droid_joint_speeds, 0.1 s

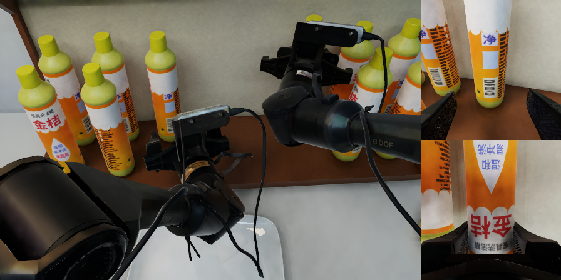R joints 31 126 -90 78 -53 -60, 565 -143 199, 93 -32 -17, 33 95 -2, 46. L joints -44 129 -73 -76 -62 37, 476 95 95, 92 32 -23, 32 -95 -2, 77. Camera 22 32 550, 69 0 -72, -1 -100 -1

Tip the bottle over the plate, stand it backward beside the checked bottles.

[0.00, 0.07, 0.07, -0.11, -0.03, 0.18, 0.98, 0.29, 0.17, -0.44, 0.10, 0.25, 0.24, 0.22]
